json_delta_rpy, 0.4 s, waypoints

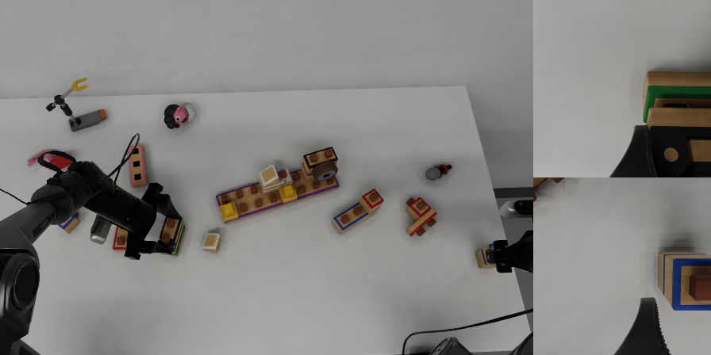R 189 -452 89, 25 1 -97, 0 -100 0, 59. L 277 172 41, -12 -49 -86, 97 -25 0, 63. Camera 5 1 853, 43 -3 -90, -6 -100 1

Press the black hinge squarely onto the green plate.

{"right": {"position": {"x": -0.1, "y": 0.3, "z": 0.0}, "grip": 0.58}, "left": {"position": {"x": -7.5, "y": 6.6, "z": -24.7}, "rotation": {"roll": 1.6, "pitch": 1.8, "yaw": -0.7}, "grip": 0.51}}
